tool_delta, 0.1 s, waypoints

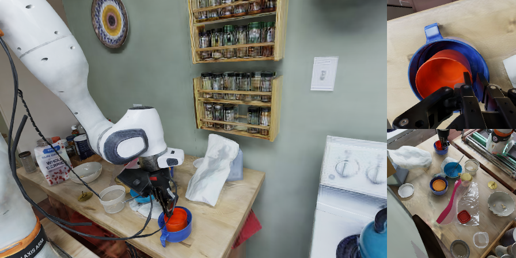R -123 488 535, 9 99 -6, -67 11 73, 13. Camera 546, -3 37 93, 100 8 0

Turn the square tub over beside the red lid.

R499498498501500500501
